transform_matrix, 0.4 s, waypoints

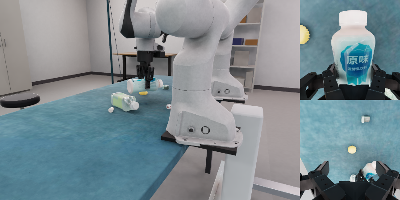R 347 -266 277, 5 33 -94, -100 6 -3, 85. L 290 -11 78, 0 6 -100, -81 59 3, 54. Camera -152 842 276, 42 -87 -27, -90 -44 0
right matrix: -0.051 -0.997 0.050 0.347 -0.943 0.064 0.327 -0.266 -0.329 -0.031 -0.944 0.277; gripper: 0.085
left matrix: -0.586 -0.810 0.000 0.290 -0.809 0.585 0.055 -0.011 -0.045 0.032 -0.998 0.078; gripper: 0.054

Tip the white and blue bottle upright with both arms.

right matrix: -0.067 -0.994 0.088 0.367 -0.836 0.104 0.539 -0.268 -0.545 -0.037 -0.838 0.254
left matrix: -0.570 -0.821 0.020 0.335 -0.821 0.570 0.028 -0.054 -0.034 0.000 -0.999 0.118; gripper: 0.014
